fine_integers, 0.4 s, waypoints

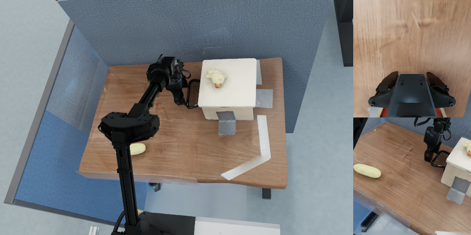R 429 -9 37, 0 2 -100, 100 6 0, 56. Camera 12 -249 767, 40 29 -87, 17 -96 -24
42873,-933,3686,-21404,-22780,-266,5584

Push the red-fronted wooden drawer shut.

41521,26,5045,-21183,-22973,-143,5600
